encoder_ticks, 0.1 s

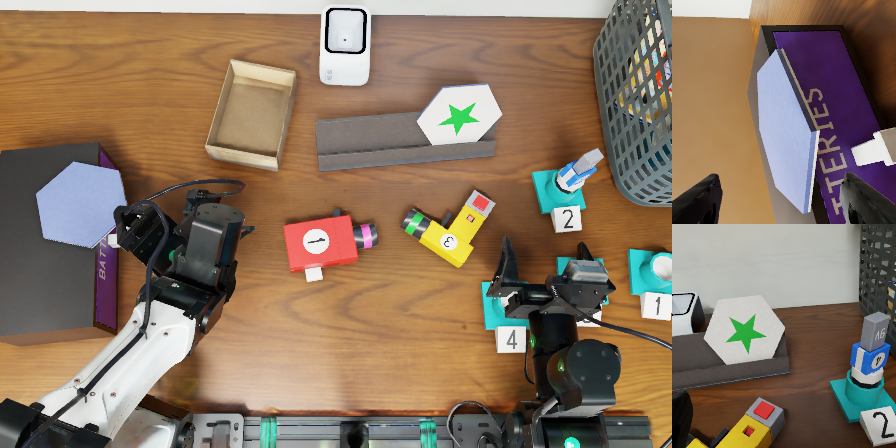R joints -1 1 0 -5 2 4, 243 -256 182, 100 -4 -8, -4 -100 -4, 98. L joints -19 73 26 -4 -61 43, 287 307 138, 58 73 -37, -24 -28 -93, 55. Camera 26 34 900, 33 -2 -94, 0 -100 2
2040,2057,2050,1997,2072,2092,98,1829,2878,2349,2000,1356,2542,55

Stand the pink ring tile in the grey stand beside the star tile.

2040,2057,2050,1997,2072,2092,98,1822,2927,2311,2142,1324,2587,56
